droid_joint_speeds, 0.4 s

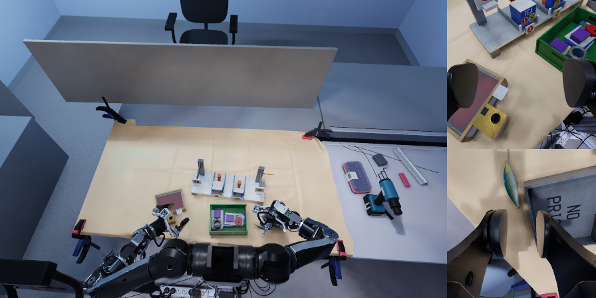R joints 39 53 -68 108 54 11 -73, 241 -201 62, 4 6 -100, 89 -45 1, 29. L joints 50 -65 -13 117 -43 -17 -5, 233 206 163, 71 -63 -34, -66 -75 -1, 89. Camera -143 1 1255, 55 2 -83, 5 -100 1

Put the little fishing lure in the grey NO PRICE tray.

[0.03, -0.25, -0.13, -0.01, -0.08, -0.04, -0.17, 0.67, 0.00, 0.00, 0.00, 0.00, 0.00, 0.00, 0.00, 0.00]
